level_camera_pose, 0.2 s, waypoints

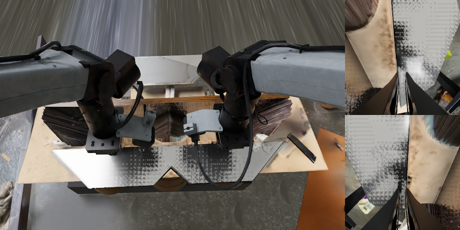R 130 527 222, 1 99 -12, -5 12 99, 15. L -131 527 209, 0 99 -12, 4 -12 -99, 16. Camera 547, 1 87 49, 100 -1 0
R532632306501599488495512599015 L467632302500599488504488401016

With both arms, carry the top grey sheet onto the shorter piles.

R532630305501599487495513599009 L467631302500599488504488401009
